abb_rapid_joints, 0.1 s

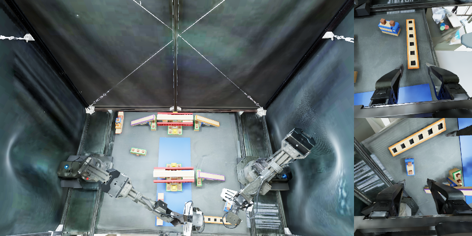R joints 42 -21 45 0 60 -20, -160 -294 117, -6 6 -100, 44 90 3, 53. L joints -27 45 -15 53 23 -67, -244 -146 31, -4 -75 -66, -100 6 -1, 56. Camera -248 -11 1233, 45 0 -89, 1 -100 1
T_ROB_R: MoveAbsJ [42.4,-21.0,45.3,-0.1,59.8,-20.4], vmax, fine, tool0;
T_ROB_R: g_MoveTo 53.1;
T_ROB_L: MoveAbsJ [-27.3,44.9,-15.0,52.8,23.0,-67.1], vmax, fine, tool0;
T_ROB_L: g_MoveTo 56.0;

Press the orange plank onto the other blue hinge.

T_ROB_R: g_MoveTo 53.4;
T_ROB_L: MoveAbsJ [-26.7,44.4,-15.7,52.2,22.3,-66.2], vmax, fine, tool0;
T_ROB_L: g_MoveTo 57.3;
